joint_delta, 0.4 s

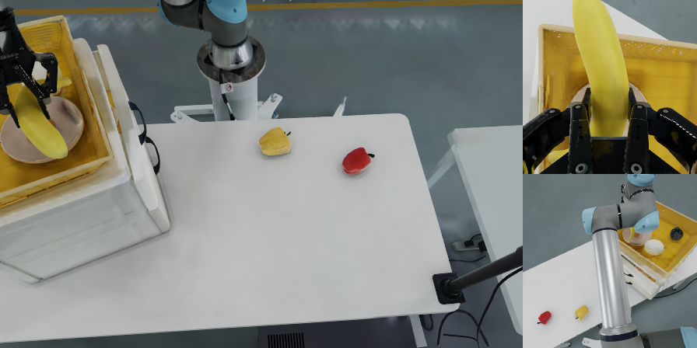R joints 99 -102 -66 -83 96 -45, 659 -1 472, 30 15 -94, 80 -58 16, 39. Camera 841 492 973, -43 -19 -88, -42 91 1

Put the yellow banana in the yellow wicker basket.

R352358636483546358461
